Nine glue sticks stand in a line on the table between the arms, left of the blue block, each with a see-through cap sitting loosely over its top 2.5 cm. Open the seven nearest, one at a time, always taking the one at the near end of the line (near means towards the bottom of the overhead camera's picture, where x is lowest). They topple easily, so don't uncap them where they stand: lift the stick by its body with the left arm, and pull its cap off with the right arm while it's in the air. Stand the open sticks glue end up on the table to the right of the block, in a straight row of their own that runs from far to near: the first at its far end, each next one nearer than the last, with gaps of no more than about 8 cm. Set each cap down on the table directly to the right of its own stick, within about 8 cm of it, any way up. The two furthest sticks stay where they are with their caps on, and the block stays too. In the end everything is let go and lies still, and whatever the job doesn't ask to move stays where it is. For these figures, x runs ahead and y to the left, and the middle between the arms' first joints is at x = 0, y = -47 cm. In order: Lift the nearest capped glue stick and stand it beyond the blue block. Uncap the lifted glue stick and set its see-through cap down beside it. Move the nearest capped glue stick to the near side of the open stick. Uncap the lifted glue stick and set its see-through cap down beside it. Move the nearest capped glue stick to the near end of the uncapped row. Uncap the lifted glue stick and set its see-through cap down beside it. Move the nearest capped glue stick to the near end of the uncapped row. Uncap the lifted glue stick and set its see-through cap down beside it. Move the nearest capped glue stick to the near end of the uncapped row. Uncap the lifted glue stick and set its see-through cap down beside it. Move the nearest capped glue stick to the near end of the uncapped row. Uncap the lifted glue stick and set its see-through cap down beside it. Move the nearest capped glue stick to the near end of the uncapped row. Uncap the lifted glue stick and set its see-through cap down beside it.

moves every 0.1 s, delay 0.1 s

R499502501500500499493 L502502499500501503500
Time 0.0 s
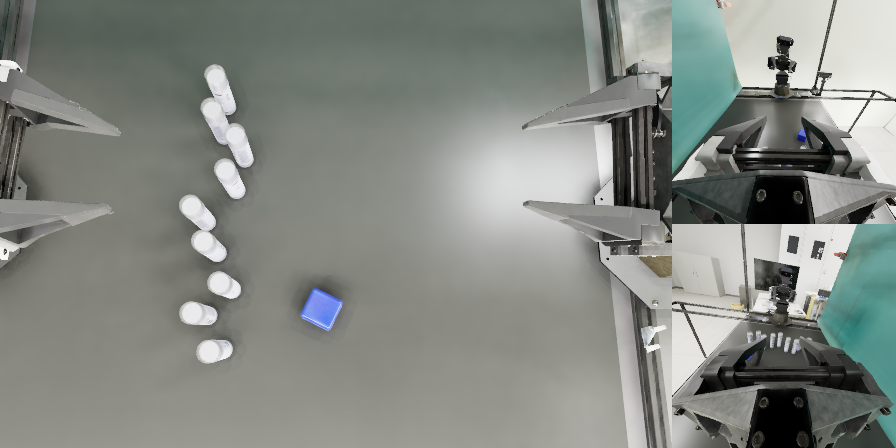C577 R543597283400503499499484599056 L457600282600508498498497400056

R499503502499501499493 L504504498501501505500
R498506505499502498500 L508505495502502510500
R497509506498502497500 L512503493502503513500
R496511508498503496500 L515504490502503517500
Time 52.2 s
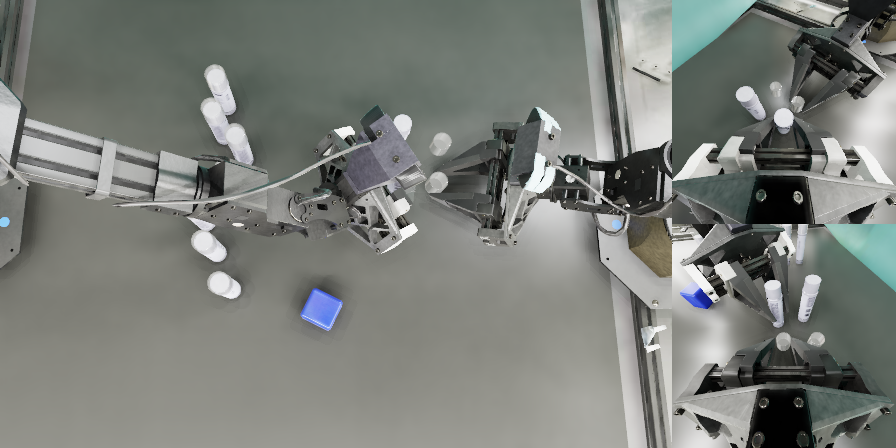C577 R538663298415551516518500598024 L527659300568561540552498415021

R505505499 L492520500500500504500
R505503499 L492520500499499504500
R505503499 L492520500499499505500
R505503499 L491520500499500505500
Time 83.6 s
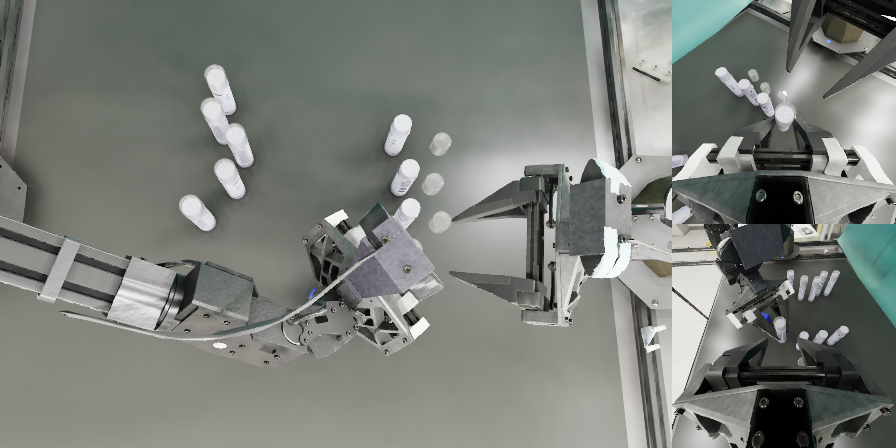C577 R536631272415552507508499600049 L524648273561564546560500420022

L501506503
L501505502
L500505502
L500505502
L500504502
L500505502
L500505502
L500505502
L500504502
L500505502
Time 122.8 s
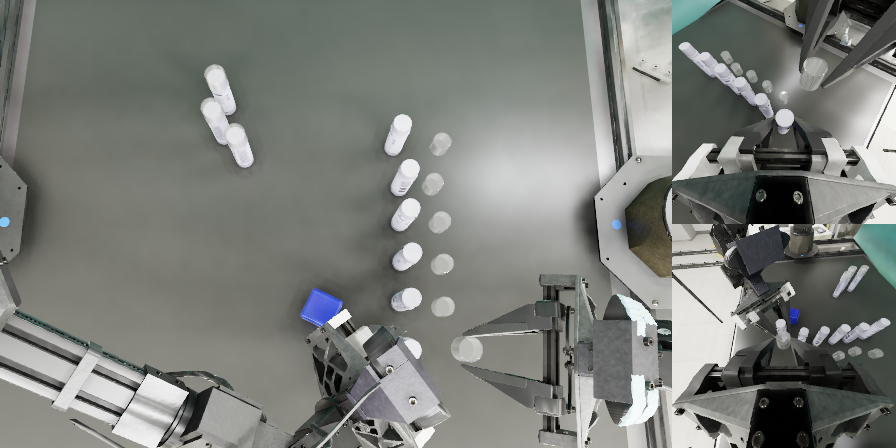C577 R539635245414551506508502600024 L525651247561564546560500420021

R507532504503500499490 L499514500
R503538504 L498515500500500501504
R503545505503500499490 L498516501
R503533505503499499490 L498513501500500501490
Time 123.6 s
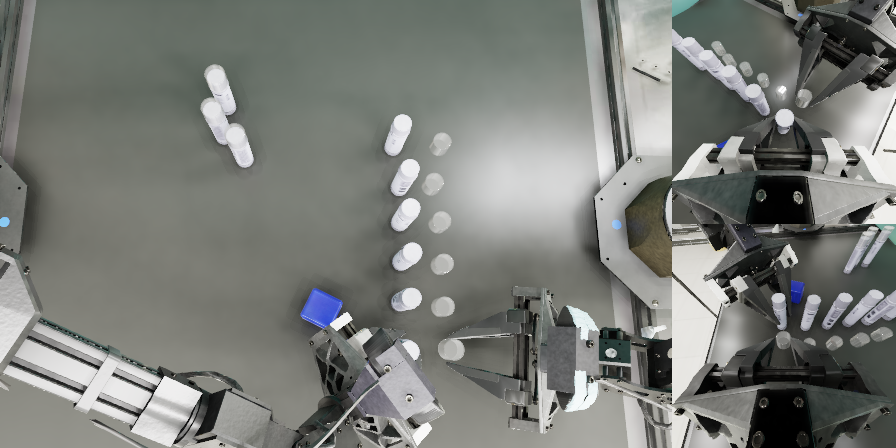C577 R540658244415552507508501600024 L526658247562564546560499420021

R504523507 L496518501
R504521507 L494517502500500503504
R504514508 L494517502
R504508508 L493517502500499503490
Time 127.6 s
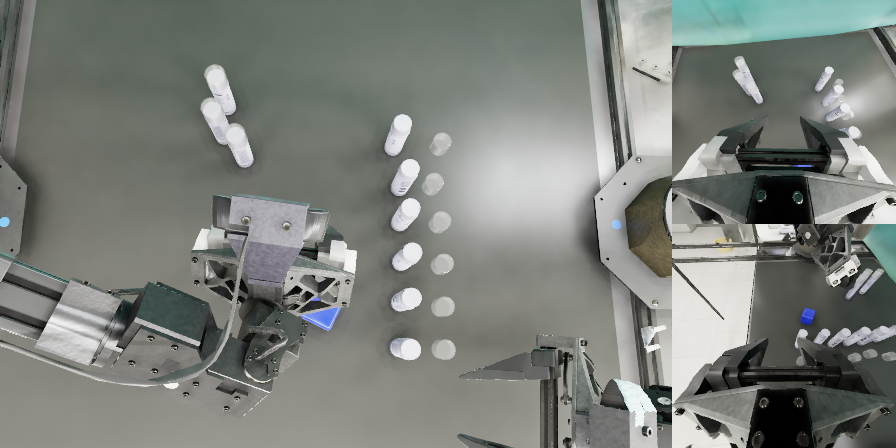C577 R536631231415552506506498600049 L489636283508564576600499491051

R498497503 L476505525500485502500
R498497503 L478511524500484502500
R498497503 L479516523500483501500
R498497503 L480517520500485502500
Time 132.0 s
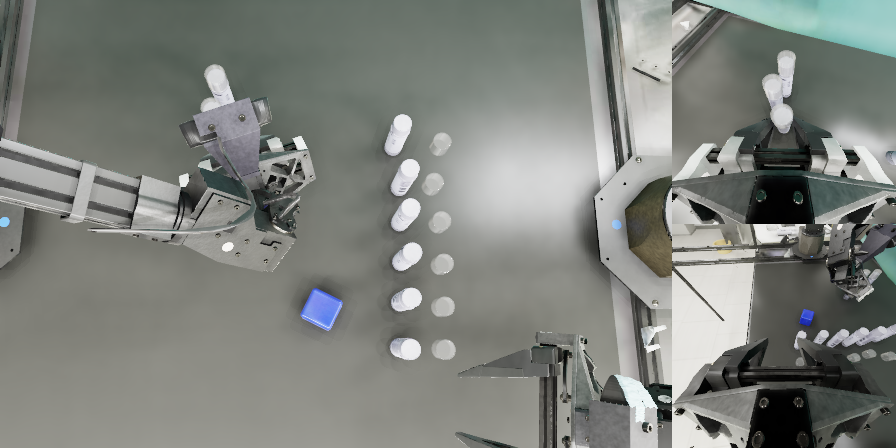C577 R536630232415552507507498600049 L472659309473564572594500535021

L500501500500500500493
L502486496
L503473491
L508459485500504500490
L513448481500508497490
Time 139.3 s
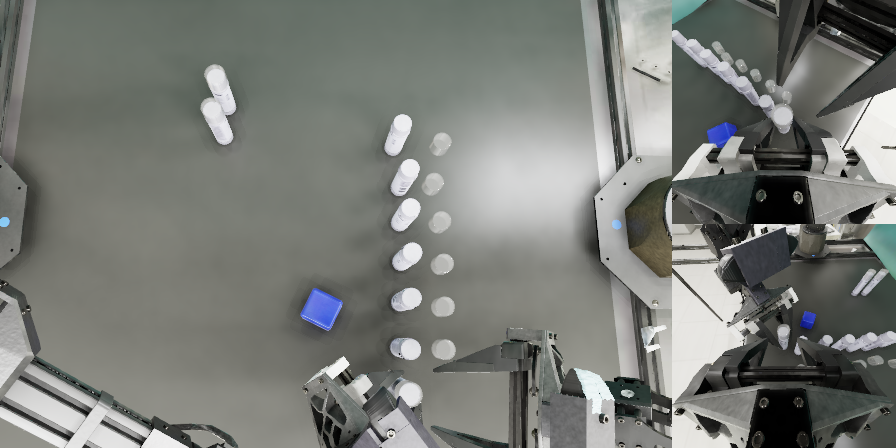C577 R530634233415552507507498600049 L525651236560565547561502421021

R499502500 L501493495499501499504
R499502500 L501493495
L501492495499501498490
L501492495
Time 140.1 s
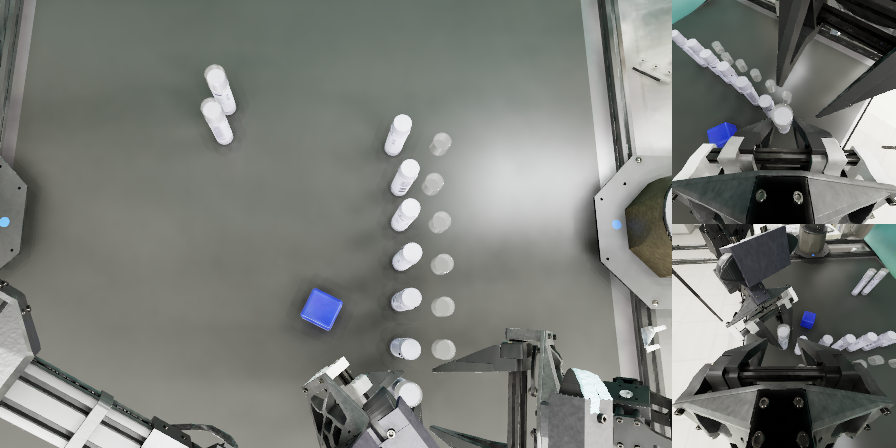C577 R530635233415552507507498600049 L525652236559565547561502421021

L501492495499501498504
L501492495
R495501499 L501491495499502498490
R490503498 L501492495
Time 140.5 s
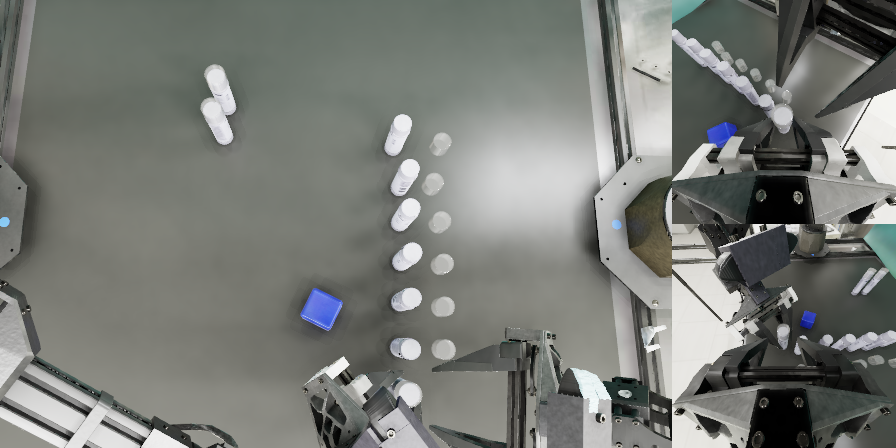C577 R530635233415552507507498600049 L525652236560565547561502421021

R486505500 L501492495500501499504
R485507500 L500492496
R486506501 L500491496500501498490
R487506500 L501492494
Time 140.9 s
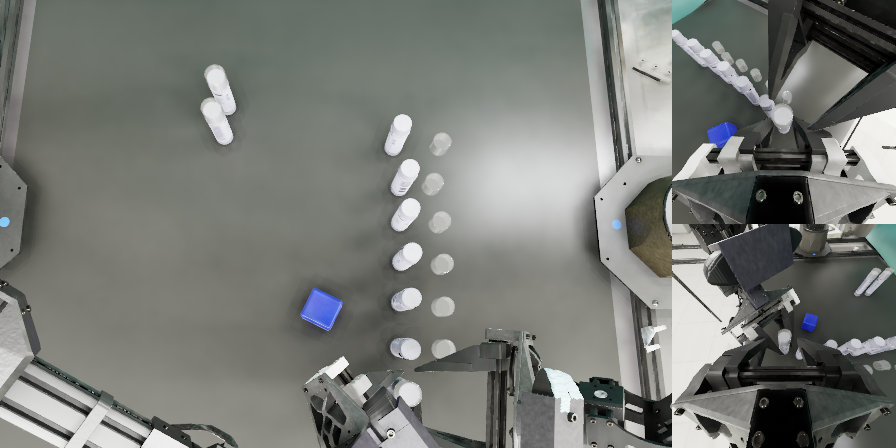C577 R525637233415552507507498600049 L524652235559565547561502421021

R491504500 L502492496499501498504
R496502500 L503493500
R498500500500500501464 L504492503499500499490
R500499499500500501464 L504492503
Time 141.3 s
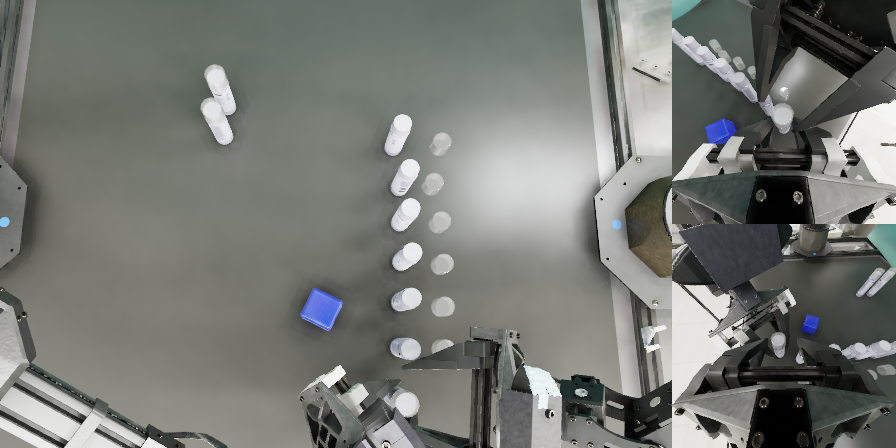C577 R523638233415552507507498600037 L524652234560565547560502420021

R500499500500500500478 L504491502499500498504
R500499500500500500490 L503491498
R500499500500500500490 L502491497500501498490
R500499500500500500490 L502491497
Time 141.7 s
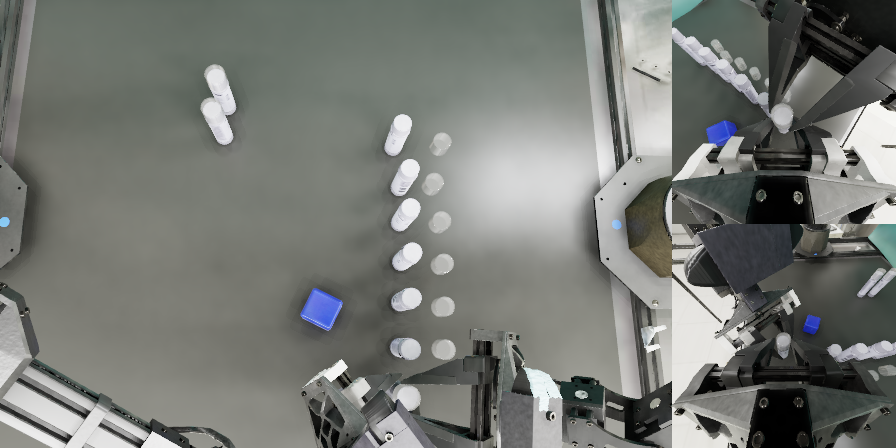C577 R523638233415552507507498600024 L524652235559565547561502421021

R500485500 L502491497500501498504
R500472501 L502491496
R507463500 L502492496499501498490
R513461500 L502492497
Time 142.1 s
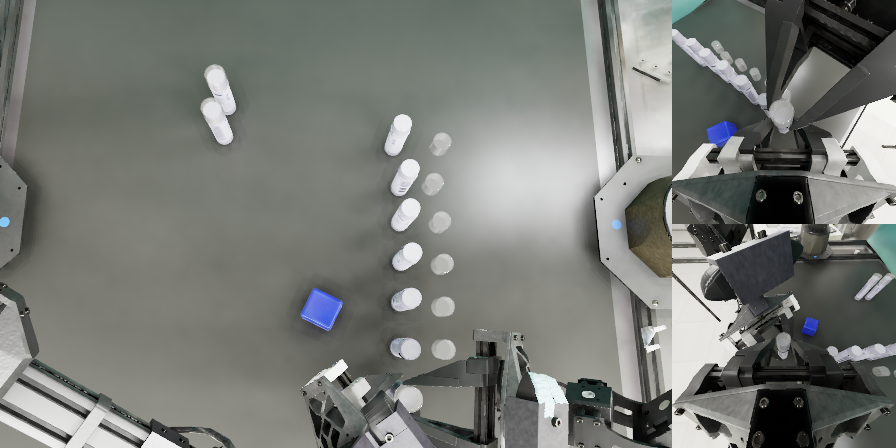C577 R523632233415552508507497600024 L524652235560565547561502421021

R525477498 L502492497499501498504
R536494496 L502492496
R543508497 L501493497500501499490
R531508499 L501492497
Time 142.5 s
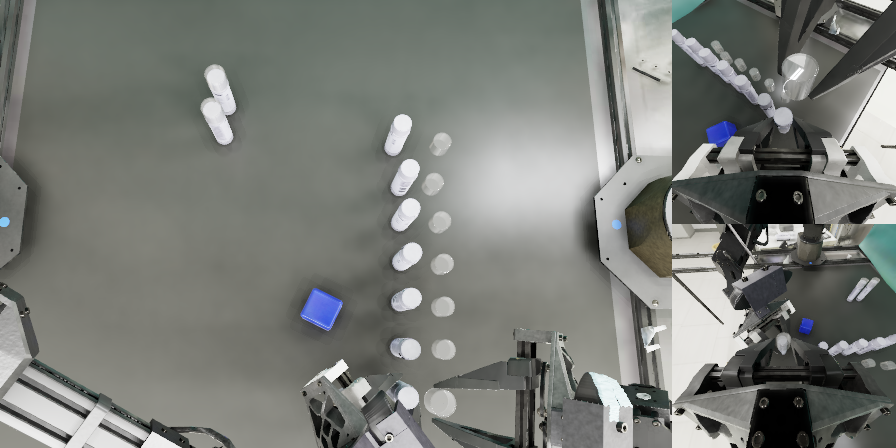C577 R532628232415551507508499600024 L524652235560565547561502421021

R521519500 L502496496499501499504
R516531502 L504501497
R517540502 L504505496499501499490
R514528501503498499490 L504502497
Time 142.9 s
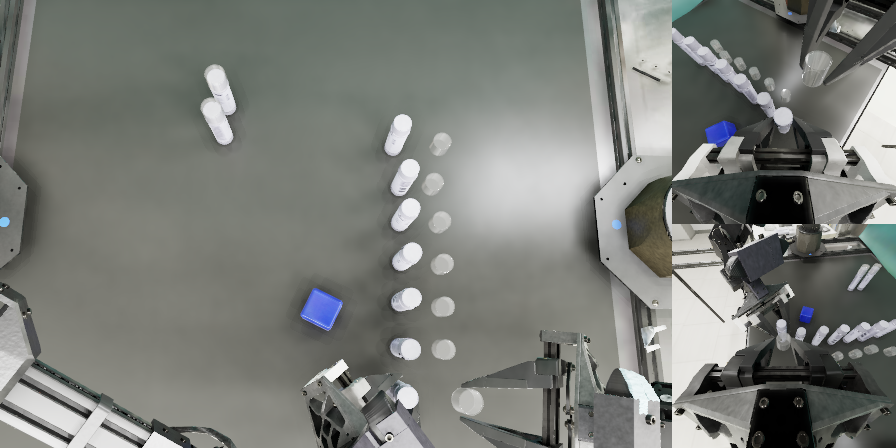C577 R538636232415551507509501600024 L524654235559565547560502420021

R509529501503498499490 L505501497499501498504
R505537503 L506502497
R504545502 L505505498499501498490
R504533502503498499490 L505502498
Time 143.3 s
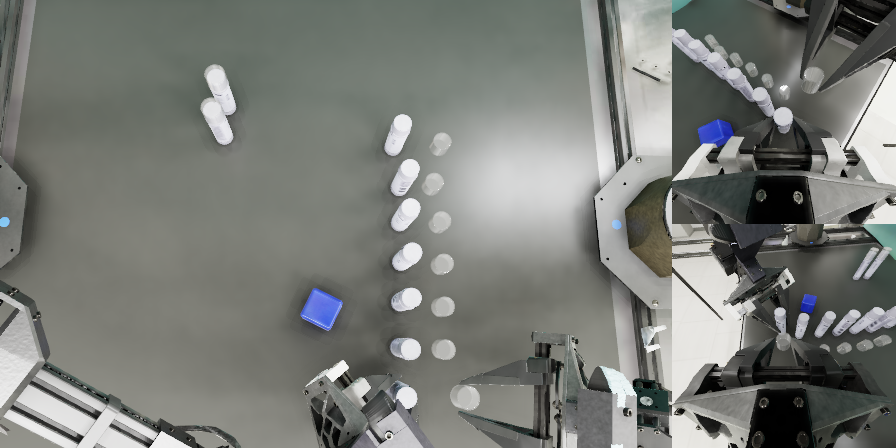C577 R539647232415552508509501600024 L525657234560565546560502420021

R505532502503498499490 L504504499500500498504
R505537503 L504505500
R505535504503498500490 L504508499499500498490
R505528504503498500490 L504507498
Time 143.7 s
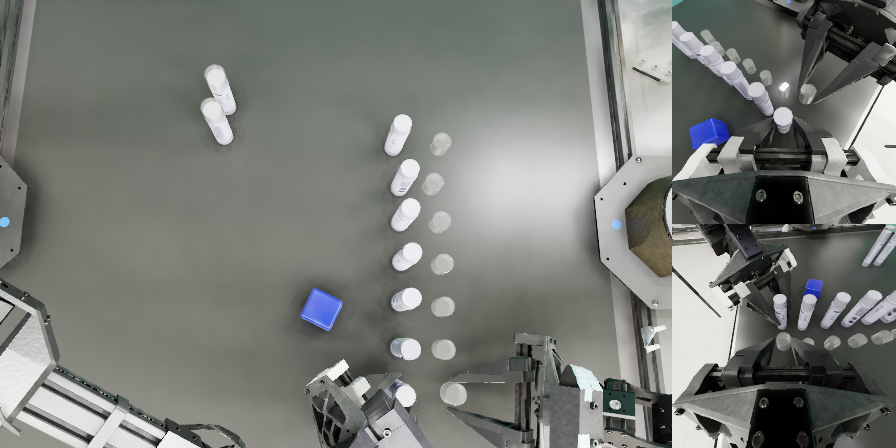C577 R539658232415552507509501600024 L525659235561564547560501420021

R505522504 L503512499499501500504
R505521504 L501516499
R505513504 L500515500499500501490
R505507504 L499515500
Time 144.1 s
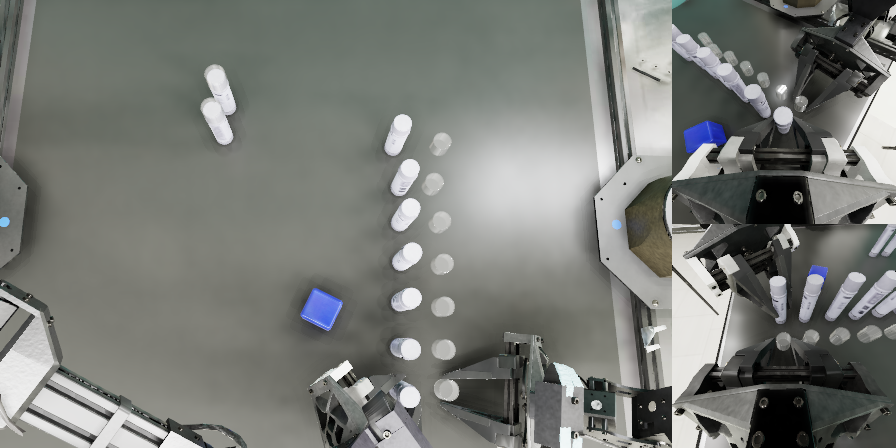C577 R539664232414551507508500600024 L527659234563563546559500420021

R505504504 L498515500499500502504
R506505504 L498515500
R506504504501500498514 L500510500499499502514
R506504504 L503504500499499502509
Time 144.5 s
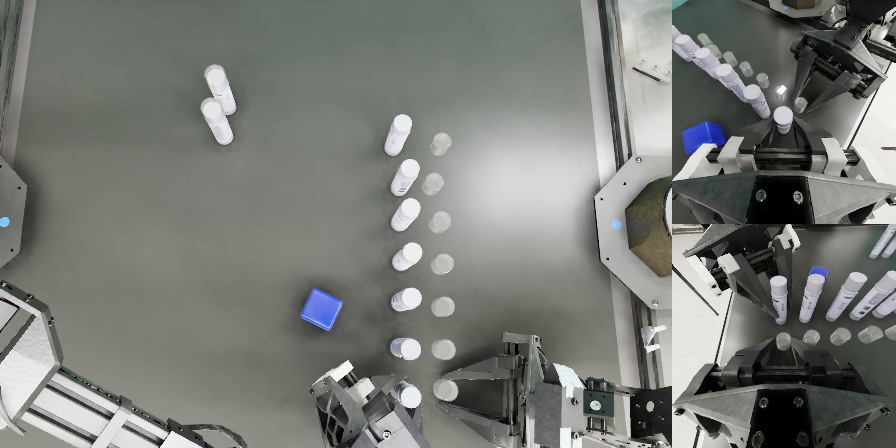C577 R539664232414551507508500600027 L526661234562563546560501420025

R505504504501500499511 L504499500499500501516
R505503504 L505491499499500499511
R504502504 L505493501499500499507
R504501504 L504492500
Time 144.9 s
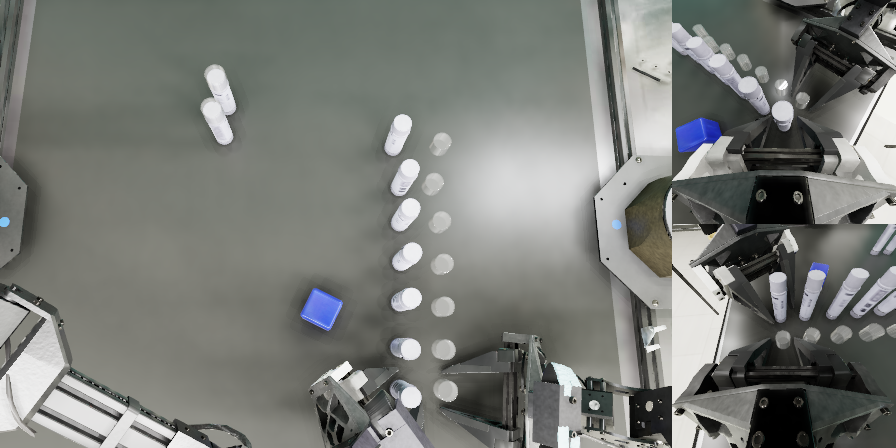C577 R540665232415552507508500600038 L526663234561565546560501420041

R504501504 L504492501
R504501505 L504492500
R506493504 L502480499
R509487504 L500467497
R511475503 L497448493
R514469502 L494431488498500497500
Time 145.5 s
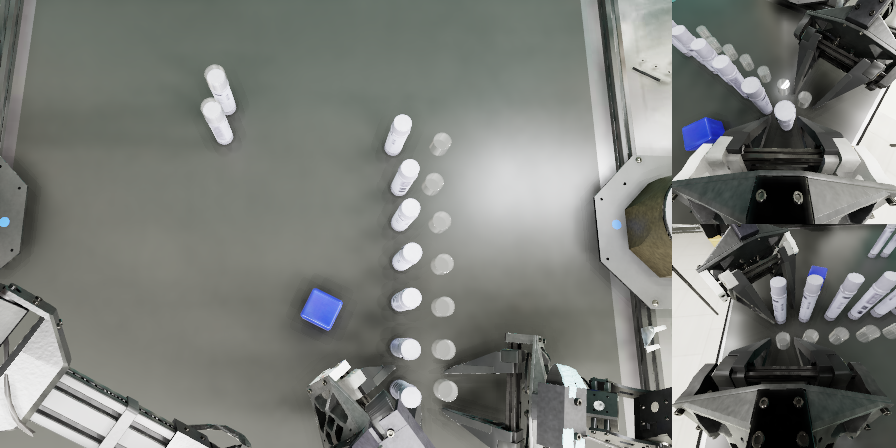C577 R541661232415551507508499600038 L525660235558565548560505420041

R516464503501500499518 L488424484497501496515
R517462503501500499518 L481425482497501496515
R518462504500500500510 L469433483497502496508
R517462503 L459443487498502497500
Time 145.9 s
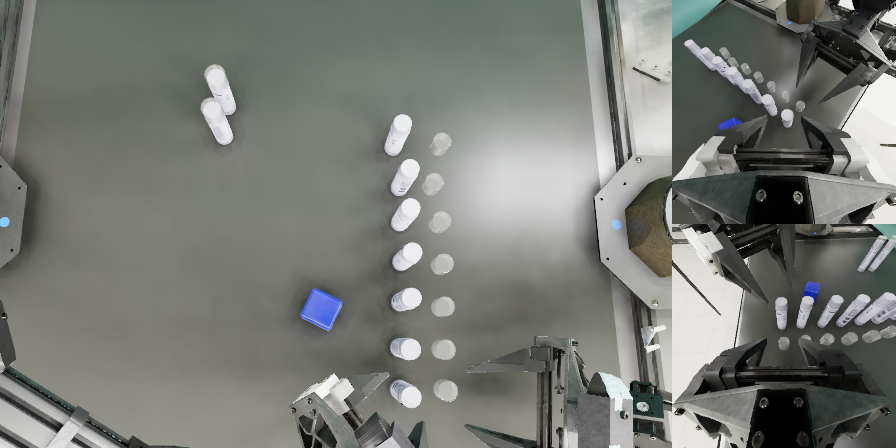C577 R545647231415551507508499600055 L519639231559565548561503421055

R515472503 L461464491
R511481503 L469480494
R508487502 L477491497
R506490500 L482491498
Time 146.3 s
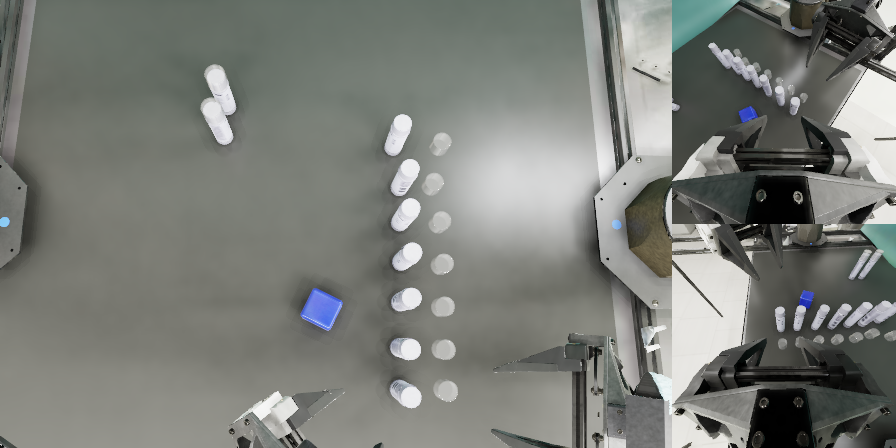C577 R548639232415551508508499600055 L507634229560565547560502420055

R505491499 L485491498
R504494499 L490490497
R503494498 L491491496
R503495499 L491492497
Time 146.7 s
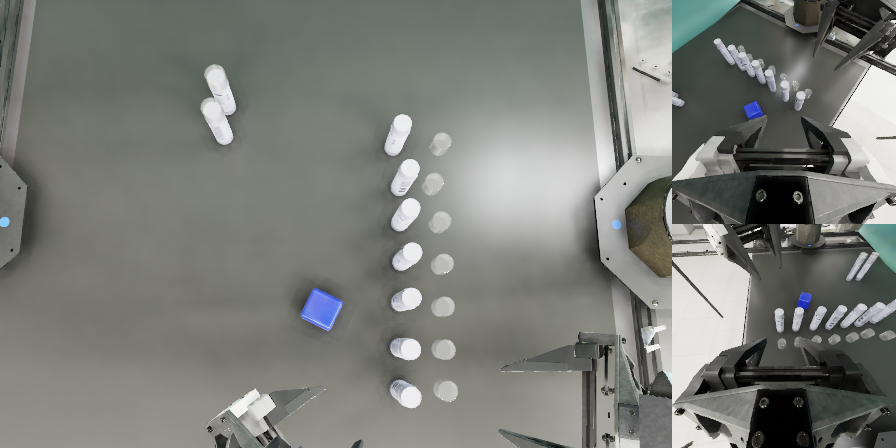C577 R549637232415551508509499600055 L504634230560565547561502421055

R504494499 L491492497
R504494498 L491492497
R504494498 L491492497
R503495498 L494491497
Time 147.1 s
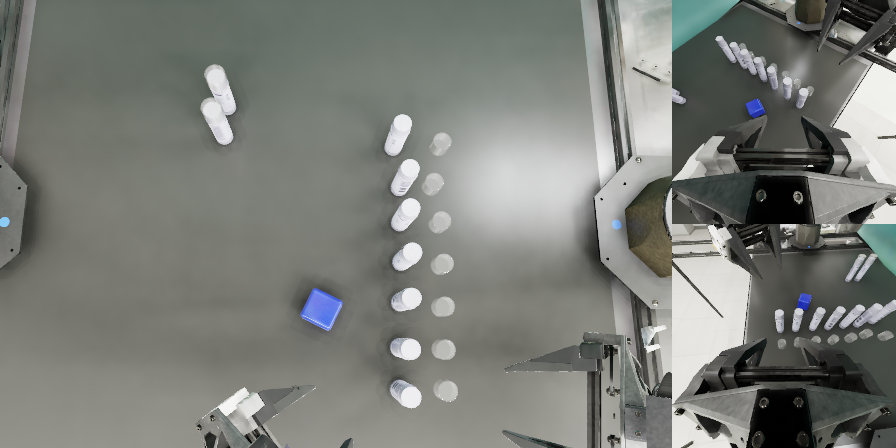C577 R549636232415551508509499600055 L501635230560565547561502421055

R503497498 L496490496
R502498498 L498490497
R502498498 L498490497
R502499498 L498490497
R502498498 L498490497
R502498498 L498490496
R503499499 L498490496
R502499499 L498490497
R502498499 L498490497
R502498499 L498490497
R502499499 L499489497
R502499499 L498490497
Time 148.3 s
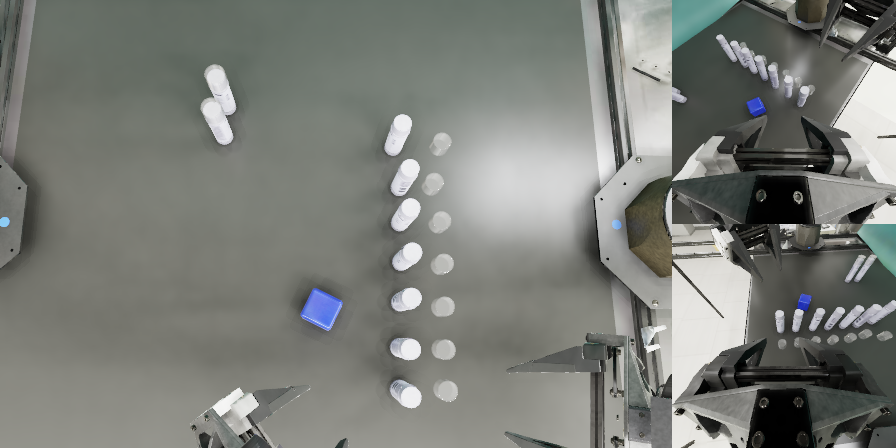C577 R550635232415551508509499600055 L501634230560565547560502420055

R502499499 L499492498
R502499499 L499494497
R502499499 L499494498
R502499499 L499494498
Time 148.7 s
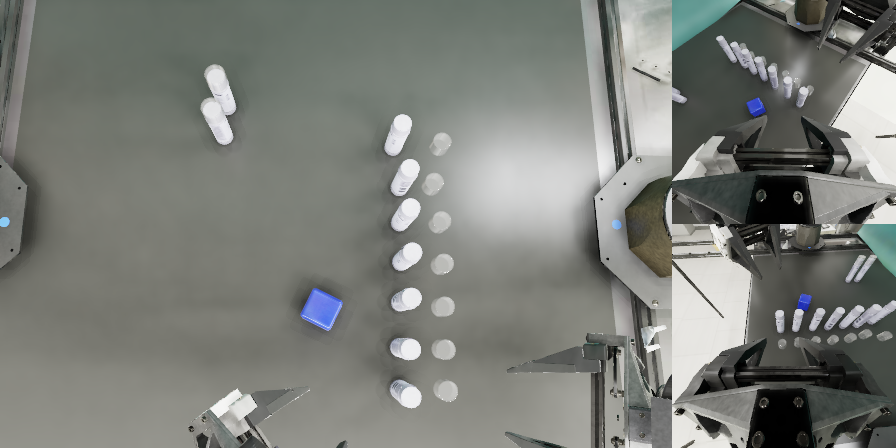C577 R550635232414551507508499600055 L500634229560565547560502420055

L499494498
L499494498
L499494498
L499494498
L499494498
L499494498
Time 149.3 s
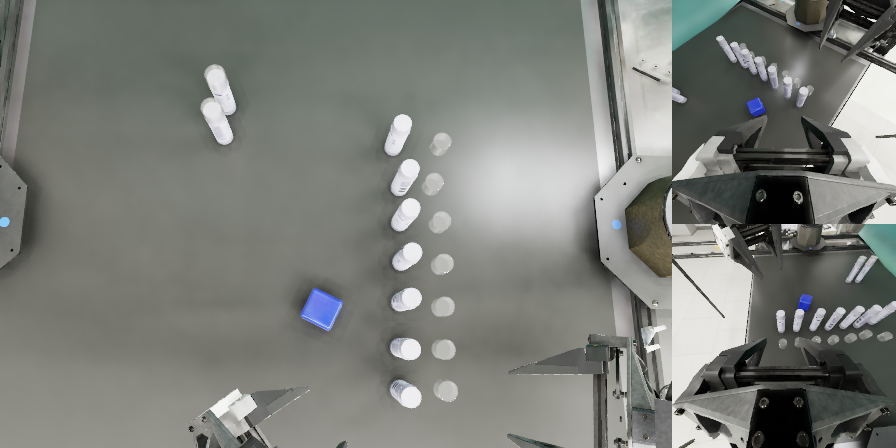C577 R550635232414551507508499600055 L500634229561564547560501420055

L499496498
L500497499
L500497499
L500497499
L500497499
L500497499
L500497499
L500497499
L499497499
L499498499
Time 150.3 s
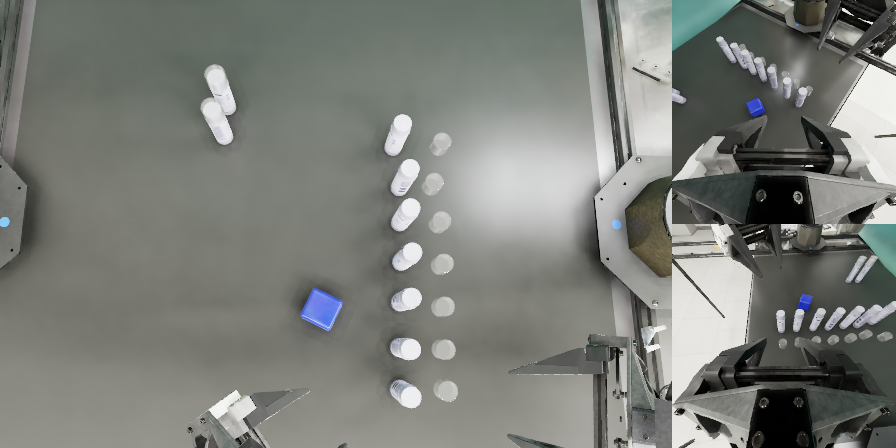C577 R550635232414551507508499600055 L500633229561564546560501420055

hold
hold
hold
hold
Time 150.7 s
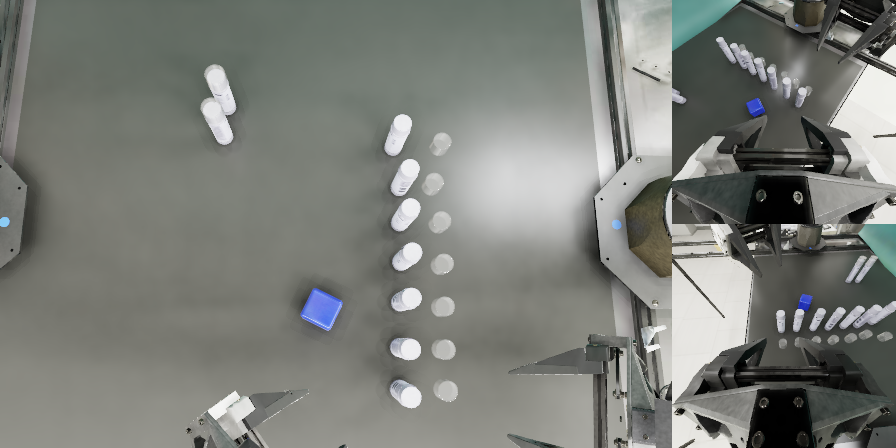C577 R550635232414551507508499600055 L500633229561564546560501420055

hold
hold
hold
hold
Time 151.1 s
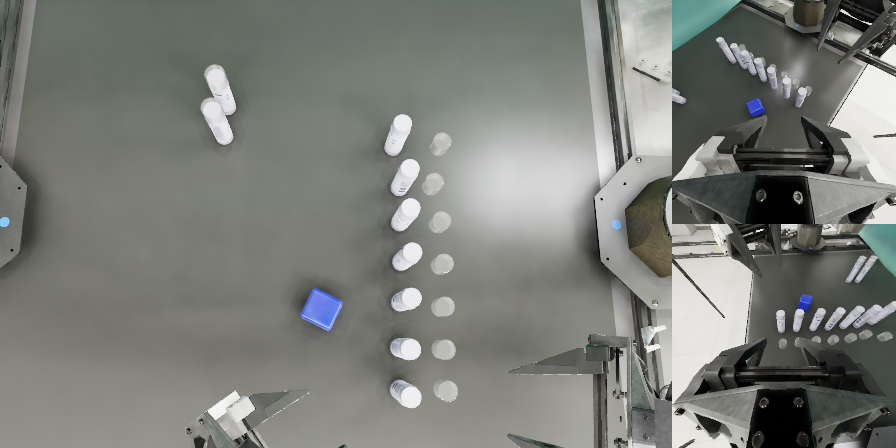C577 R550635232414551507508499600055 L500633229561564546560501420055

hold
hold
hold
hold
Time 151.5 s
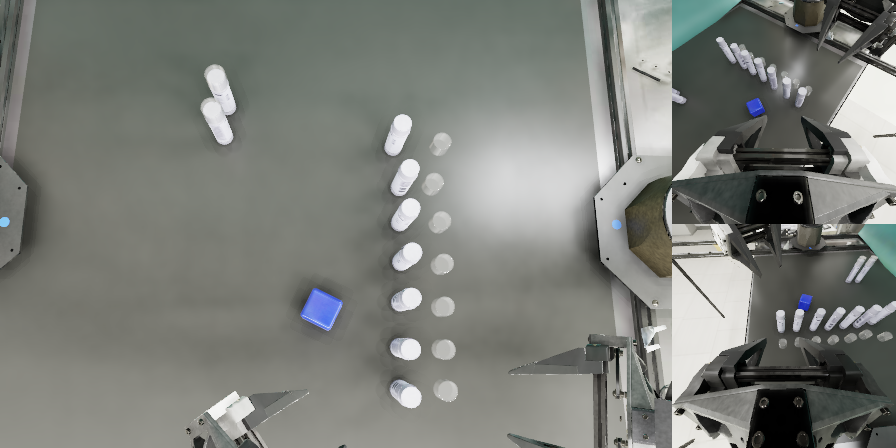C577 R550635232414551507508499600055 L500633229561564546560501420055

done
